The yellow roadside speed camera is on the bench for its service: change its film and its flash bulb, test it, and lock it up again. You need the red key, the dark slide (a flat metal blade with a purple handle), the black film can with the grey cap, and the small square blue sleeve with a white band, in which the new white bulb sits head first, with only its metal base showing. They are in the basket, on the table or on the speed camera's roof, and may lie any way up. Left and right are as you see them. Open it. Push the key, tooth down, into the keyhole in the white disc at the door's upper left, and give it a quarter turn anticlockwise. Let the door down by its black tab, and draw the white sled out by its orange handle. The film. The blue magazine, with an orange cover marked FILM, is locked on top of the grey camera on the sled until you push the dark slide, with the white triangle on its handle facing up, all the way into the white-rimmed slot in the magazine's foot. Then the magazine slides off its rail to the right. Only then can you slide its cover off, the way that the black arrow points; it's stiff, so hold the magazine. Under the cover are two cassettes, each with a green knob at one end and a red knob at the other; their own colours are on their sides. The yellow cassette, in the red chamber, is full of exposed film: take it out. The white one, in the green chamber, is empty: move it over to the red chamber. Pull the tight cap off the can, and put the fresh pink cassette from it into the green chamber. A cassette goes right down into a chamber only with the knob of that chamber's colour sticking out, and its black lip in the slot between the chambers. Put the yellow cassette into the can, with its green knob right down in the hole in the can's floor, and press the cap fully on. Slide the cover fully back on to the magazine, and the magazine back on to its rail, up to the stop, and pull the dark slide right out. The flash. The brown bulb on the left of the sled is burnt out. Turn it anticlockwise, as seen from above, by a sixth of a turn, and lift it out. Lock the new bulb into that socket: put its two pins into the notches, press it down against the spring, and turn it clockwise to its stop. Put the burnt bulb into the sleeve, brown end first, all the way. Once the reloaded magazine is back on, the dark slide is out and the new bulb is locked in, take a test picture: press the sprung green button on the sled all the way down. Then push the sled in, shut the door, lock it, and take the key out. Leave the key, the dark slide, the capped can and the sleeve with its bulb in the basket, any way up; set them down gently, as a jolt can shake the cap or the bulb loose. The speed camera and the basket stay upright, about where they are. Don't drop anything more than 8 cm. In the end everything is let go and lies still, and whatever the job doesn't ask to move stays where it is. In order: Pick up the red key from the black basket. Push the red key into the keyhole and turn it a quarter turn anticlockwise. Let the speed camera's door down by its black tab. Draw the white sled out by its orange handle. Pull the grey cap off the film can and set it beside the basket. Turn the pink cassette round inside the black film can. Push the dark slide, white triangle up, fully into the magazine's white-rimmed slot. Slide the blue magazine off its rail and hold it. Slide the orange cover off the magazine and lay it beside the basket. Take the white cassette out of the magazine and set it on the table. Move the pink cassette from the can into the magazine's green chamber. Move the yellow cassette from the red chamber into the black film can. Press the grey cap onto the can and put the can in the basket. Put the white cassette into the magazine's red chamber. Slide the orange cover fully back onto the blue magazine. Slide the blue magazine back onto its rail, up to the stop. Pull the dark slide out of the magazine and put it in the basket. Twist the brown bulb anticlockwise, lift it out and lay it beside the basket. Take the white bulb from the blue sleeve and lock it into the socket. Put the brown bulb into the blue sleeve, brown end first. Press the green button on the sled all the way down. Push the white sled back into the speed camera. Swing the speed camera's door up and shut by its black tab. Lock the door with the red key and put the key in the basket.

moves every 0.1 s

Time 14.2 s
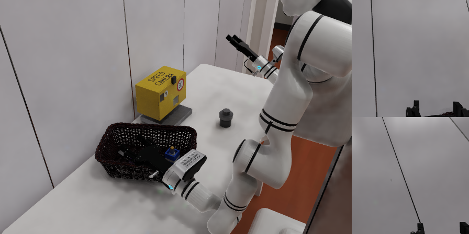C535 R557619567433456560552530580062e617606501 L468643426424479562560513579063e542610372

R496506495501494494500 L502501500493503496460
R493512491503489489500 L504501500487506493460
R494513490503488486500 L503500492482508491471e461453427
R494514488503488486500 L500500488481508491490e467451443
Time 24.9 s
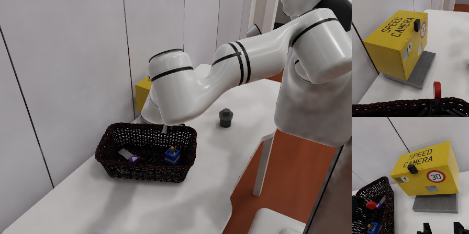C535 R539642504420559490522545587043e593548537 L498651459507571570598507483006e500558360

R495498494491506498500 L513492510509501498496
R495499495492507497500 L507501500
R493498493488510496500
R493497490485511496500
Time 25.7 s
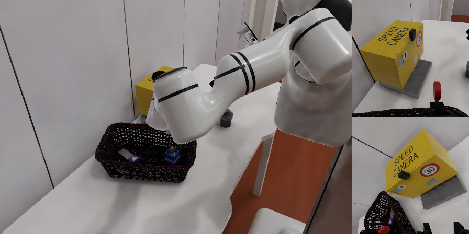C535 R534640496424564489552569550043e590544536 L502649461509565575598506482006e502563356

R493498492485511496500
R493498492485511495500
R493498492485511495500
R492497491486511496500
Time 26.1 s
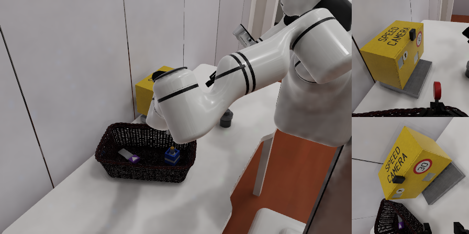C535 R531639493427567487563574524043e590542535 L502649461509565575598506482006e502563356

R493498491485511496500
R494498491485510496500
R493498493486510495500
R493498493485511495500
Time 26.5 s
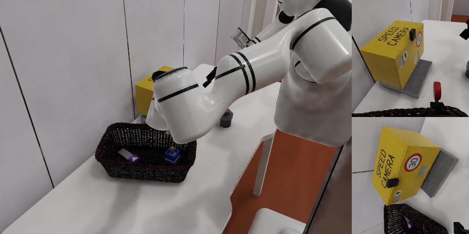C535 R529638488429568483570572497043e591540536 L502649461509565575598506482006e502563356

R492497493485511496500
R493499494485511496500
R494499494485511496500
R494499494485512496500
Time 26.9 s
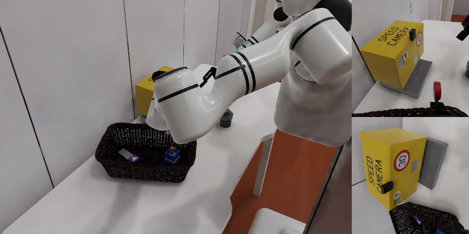C535 R526637485430568479571564470043e592541536 L502649461509565575598506482006e502563356

R494500494485512495500
R494500493485511495500
R494500493485511496500
R494500493485511496500
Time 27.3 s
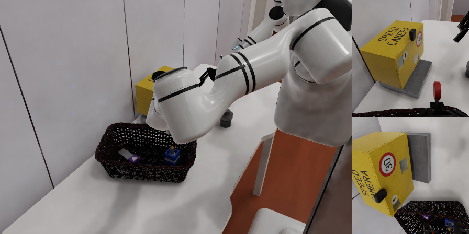C535 R523637482430567475567550445043e594543537 L502649461509565575598506482006e502563356

R495500493485511495500
R495500493485511495500
R494500494485512496500
R495501494484512496500
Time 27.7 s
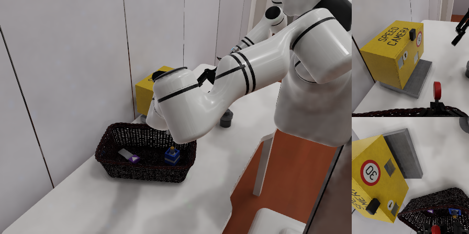C535 R521636479430566472560533428043e596545538 L502649461509565575598506482006e502563356

R495501493484511495500
R495501494485511495500
R494500494485511495500
R495501494485512495500
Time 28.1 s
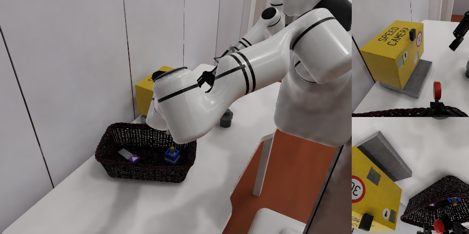C535 R518636476430564469547508412043e598550539 L502649461509565575598506482006e502563356

R495500494485512495500
R495501494484511495500
R495501495484511496500
R495502495485512495500
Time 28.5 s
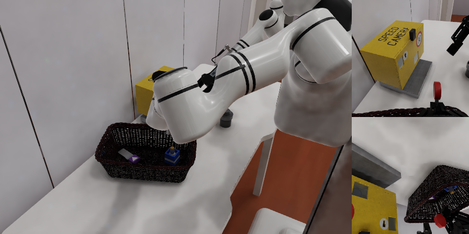C535 R516635474429562466534488407043e600555539 L502649461509565575598506482006e502563356

R496502494485512495500
R494500495484512496500
R495502496484512495500
R495502495485511495500
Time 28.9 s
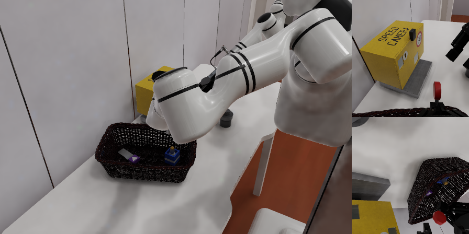C535 R514635471427559465514463408043e603562538 L502649461509565575598506482006e502563356

R495501494485511495500
R496501495484511495500
R496502496484512495500
R495503497488509496500
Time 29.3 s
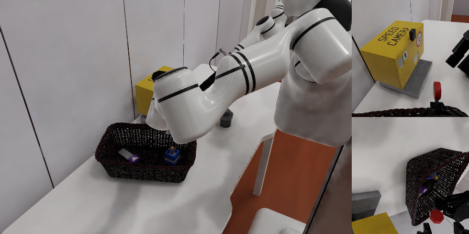C535 R512635469425556464499445417043e606568537 L502649461509565575598506482006e502563356

R495504497492506498500
R494503497494505498500
R495503496494504498500
R495502498496503499500
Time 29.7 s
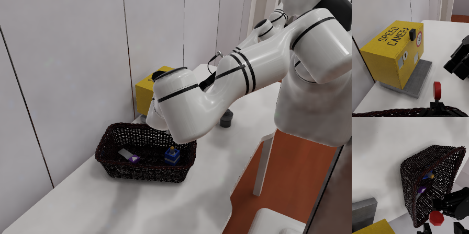C535 R510636468425555464491437423043e606572536 L502649461509565575598506482006e502563356

R498501500
hold
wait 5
R498502499
R497504497501502499500
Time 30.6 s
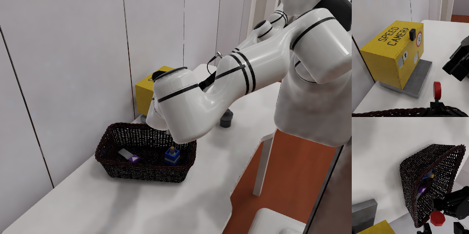C535 R509637468424555465489436424043e605573535 L502649461509565575598506482006e502563356

R497504495
R497502492500501499500
R497504494501501499500
R497504495501501499500
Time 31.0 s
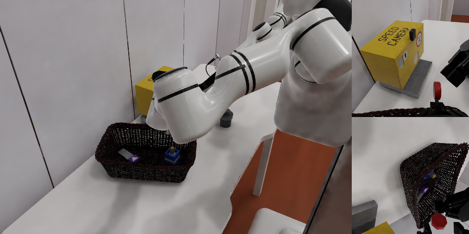C535 R507638467424556468486437424043e603575533 L502649461509565575598506482006e502563356

R497504495
R497504495501501500500
R497504495
R497504494
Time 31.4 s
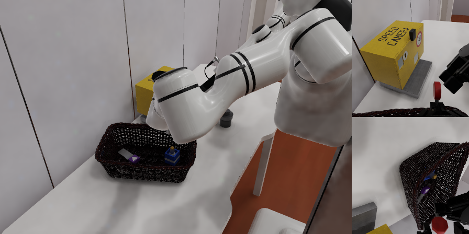C535 R506640465424557469484438423043e601578531 L502649461509565575598506482006e502563356

R497505496
R497504496
R497504495
R497504494
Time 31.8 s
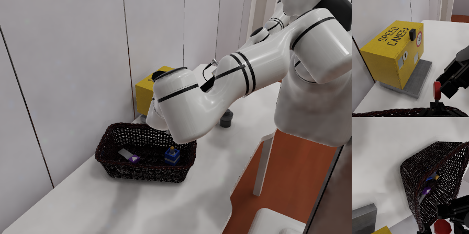C535 R505642465424557470484438423043e600579530 L502649461509565575598506482006e502563356

R497504494
R497503495
R497503495
R498502496500499500460
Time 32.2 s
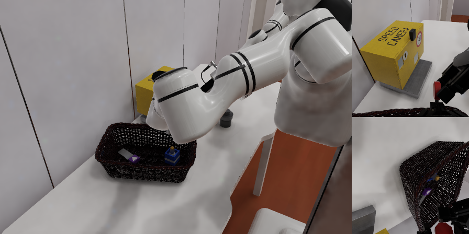C535 R503643464424557470484438423043e599580529 L502649461509565575598506482006e502563356

R500500497500499500460
R500501499500500500471
R501501499501500500473
R501501499501500499473
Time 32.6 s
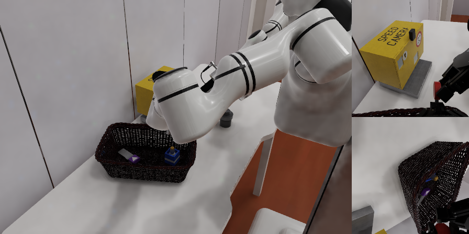C535 R503643463424557469484438424027e598580529 L502649461509565575598506482006e502563356

R501501500500500499473
hold
hold
hold
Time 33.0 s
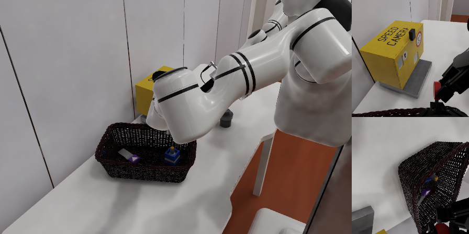C535 R503643463424557469484438424027e598580529 L502649461509565575598506482006e502563356

hold
L500500500500500500516
L500500500500500500516
L500500500500500500513
R498498500
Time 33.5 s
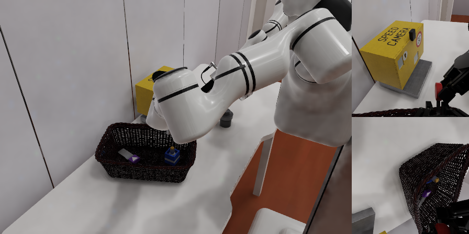C535 R504644463424558469484438424027e598580529 L502649461509565575598506482020e502563356

R498498500
R498498500
hold
L499495493
L498490485
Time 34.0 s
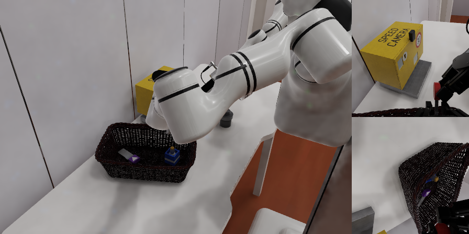C535 R503643463424557469484438424027e598580529 L502647460510565575598506482020e503563355

L497491482
L497495485
L498497488
L499497491
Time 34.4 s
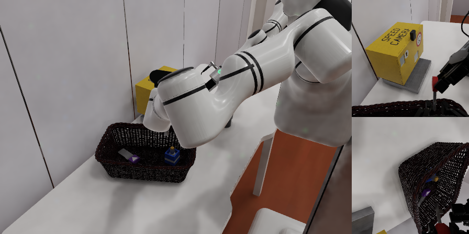C535 R503643463424557469484438424027e598580529 L501645455509565575598506482020e504560350

L500498492
L499497493
L499498493
L499498493
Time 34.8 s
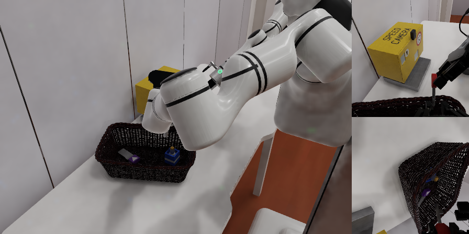C535 R503643463424557469484438424027e598580529 L500644452509565575598506482020e506559347

L500498494
L500499497
hold
hold
hold
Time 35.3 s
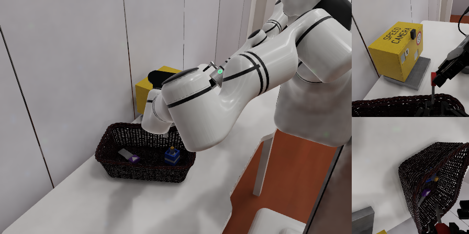C535 R503643463424557469484438424027e598580529 L500643451509565575598506482020e506559346

R501501502508497503490 L501500500498496500540
R502501505515495506490 L500501500496493499540
R504501504517494507490 L498499501495493500530
R504501504517494507490 L495498501495492500511
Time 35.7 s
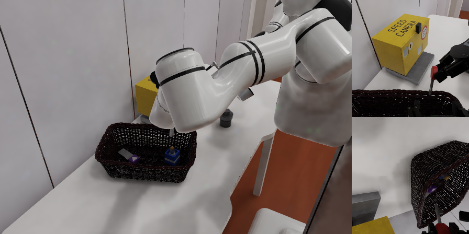C535 R504643465421557476494454411027e598581528 L501645450504570571600502492061e503553350

R505501504517494507490 L496496502498496501500
R504500504517494507490 L495496503
R504501505517494507490
R504501505517495507490
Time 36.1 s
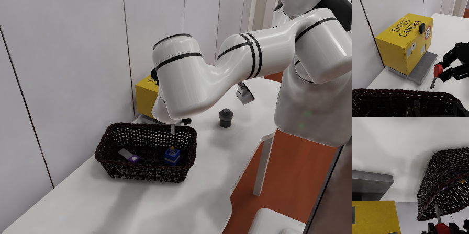C535 R505644468417553483506479402027e598583526 L500644451502570571600503494062e502549352

R504501505517495507490
R504500504516494507490
R504501505517495507490
R504502507517495507490
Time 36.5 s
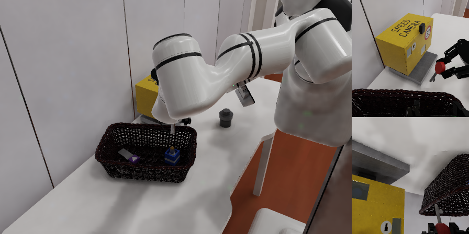C535 R506644470413548489514502401027e599586525 L500644451502570571600503494062e502549352

R504501505517495507490
R504501507518495508490
R504501505517494508490
R504502507517495507490
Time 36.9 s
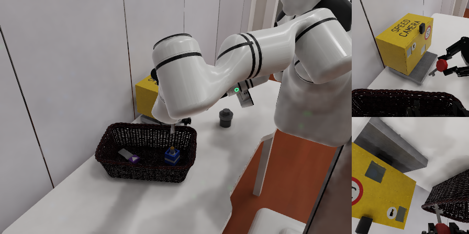C535 R507644473408539494520532407027e600588523 L500644451502570571600503494062e502549352

R504501507517495507490
R504501506517495507490
R504501506517494508490
R503501505517494508490
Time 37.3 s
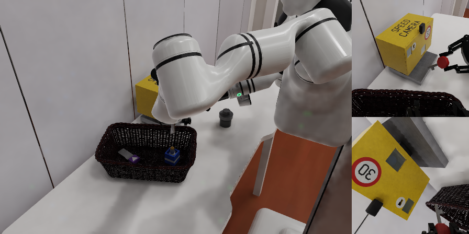C535 R508644476405531495522553418027e601590522 L500644451502570571600503494062e502549352

R503501506517495507490
R503500505517495507490
R503501505517495507490
R503501505517495507490
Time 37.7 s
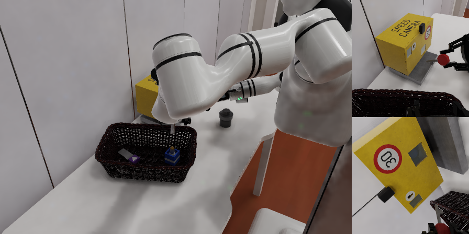C535 R509644479402521495520577439027e602591521 L500644451502570571600503494062e502549352

R503501505517495507490
R502501505518494508490
R502501504518494507490
R502500504517495507490
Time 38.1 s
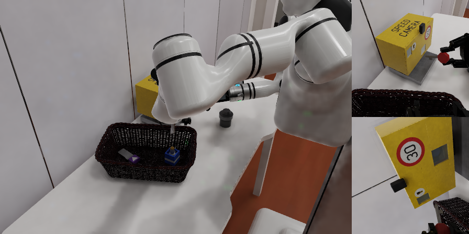C535 R509645481401512491515592463027e601592519 L500644451502570571600503494062e502549352

R501500503517495507490
R501501503517495507490
R501501503517495508490
R501501503518495508490
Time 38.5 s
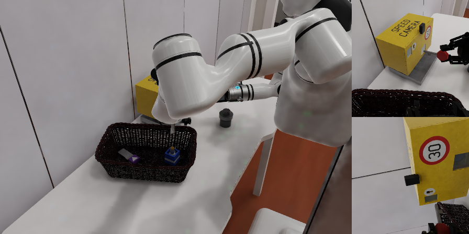C535 R509644484401504487505599489027e601594517 L500644451502570571600503494062e502549352

R499501502512497505490
R496501502505498502490
R496501502503498501490
R496501503503499501490
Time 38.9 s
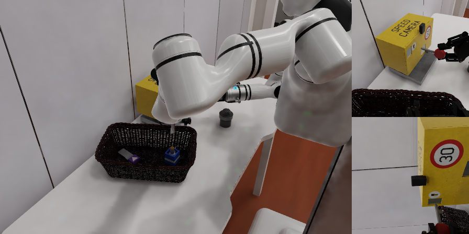C535 R507644486401501485501600498027e600595515 L500644451502570571600503494062e502549352

R496501502503499501490
R496501501502499501490
R498501500
R500501498
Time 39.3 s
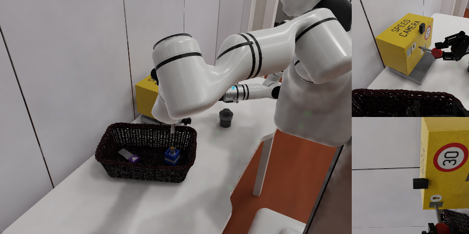C535 R506644487401500484500600501027e599595515 L500644451502570571600503494062e502549352

R501501498
R501502498
R501502498
R501501498
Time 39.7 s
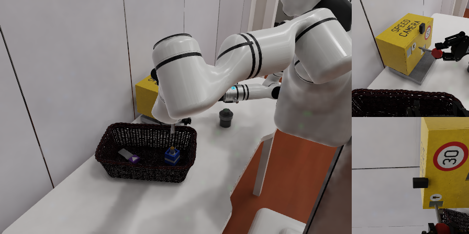C535 R506644486401500484500600500027e599595515 L500644451502570571600503494062e502549352

hold
hold
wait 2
R498500502501501500490
R496500503501502500490
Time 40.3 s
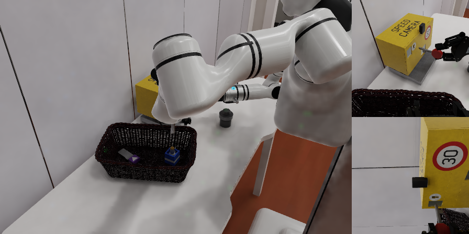C535 R506645486401501484500600501027e599595515 L500644451502570571600503494062e502549352

R495499503
R495498502499502500490
R494498503
R495499502
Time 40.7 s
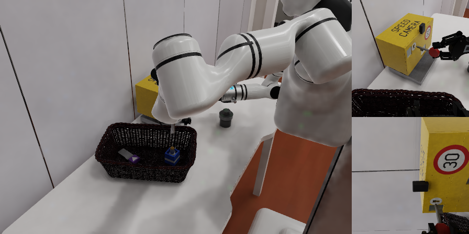C535 R504645488401501486501600501027e598595514 L500644451502570571600503494062e502549352

R495499502
R495499502
R496499502
R496499502
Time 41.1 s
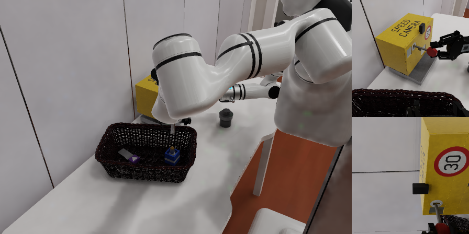C535 R503645488401501486501600501027e598595514 L500644451502570571600503494062e502549352

R496499502
R496499502
R496499502
R496499502
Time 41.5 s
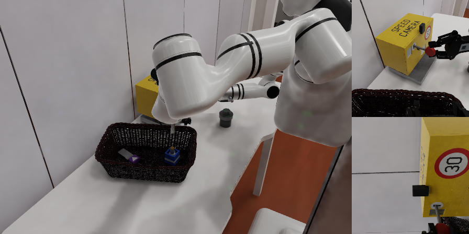C535 R502645489401501486501600501027e597595514 L500644451502570571600503494062e502549352

R497499502
R496499503
R494499504
R493499504
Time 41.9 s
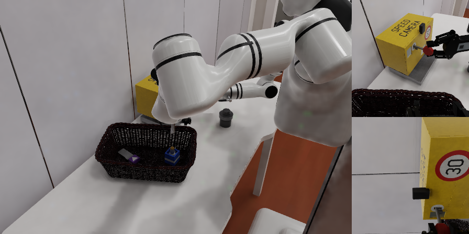C535 R500645490401501486501600501027e597595514 L500644451502570571600503494062e502549352

R493499504
R494500504
R494500504
R493500504
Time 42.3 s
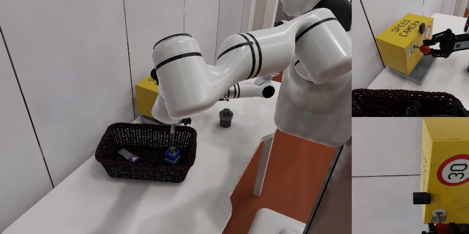C535 R498645491401500486500600501027e596595513 L500644451502570571600503494062e502549352

R494500504
R496500502
R498500501
hold
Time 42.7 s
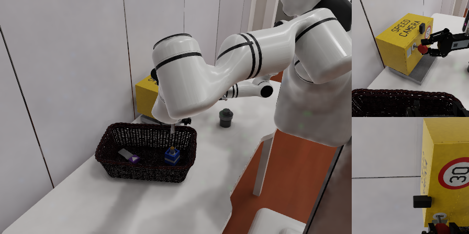C535 R497645492401501486500600501027e595594514 L500644451502570571600503494062e502549352

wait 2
R499500501507500495490
R499500500513500491490
R499500502515500489490
R500500502515500489490
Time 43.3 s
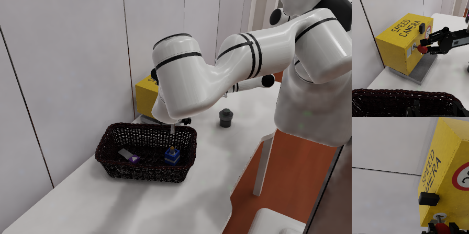C535 R497645492401512488510598517027e593587520 L500644451502570571600503494062e502549352

R500499501515500489490
R499500501515500489490
R499500501515500490490
R499499501515500490490
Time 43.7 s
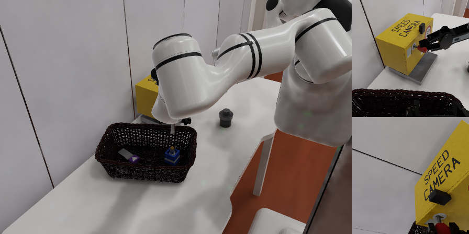C535 R497644492405531494526587542028e589576526 L500644451502570571600503494062e502549352

R500499500515500489490
R500499500515500489490
R499499500515500490490
R499499500515501490490
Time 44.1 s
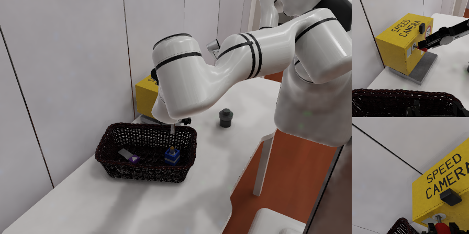C535 R497644492411546503538570561028e580567524 L500644451502570571600503494062e502549352

R499500500515501490490
R499500499515501490490
R499500499515500490490
R499500499515500489490
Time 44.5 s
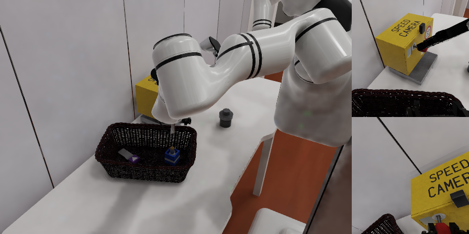C535 R497644492419556515547548574028e570560516 L500644451502570571600503494062e502549352

R499500499516500489490
R499499499516501490490
R499499499516501491490
R499500499516500490490
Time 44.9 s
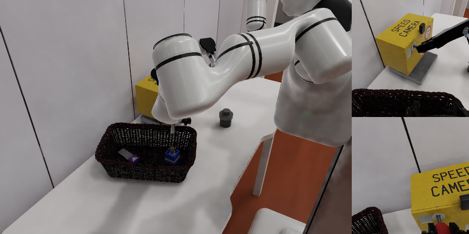C535 R497644492427562527552525582027e562554506 L500644451502570571600503494062e502549352

R499500499516500490490
R499499499515500490490
R499500499516500490490
R499500498516500491490
